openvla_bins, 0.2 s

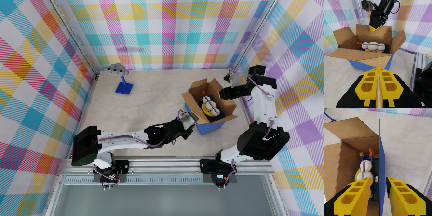R 343 -79 764, -36 3 93, 90 -25 35, 33. L 155 69 689, 77 -32 54, 58 70 -41, 0. Camera 850, -2 -51 -86

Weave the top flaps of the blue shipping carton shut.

128 128 129 128 128 128 87 128 128 128 128 128 128 0
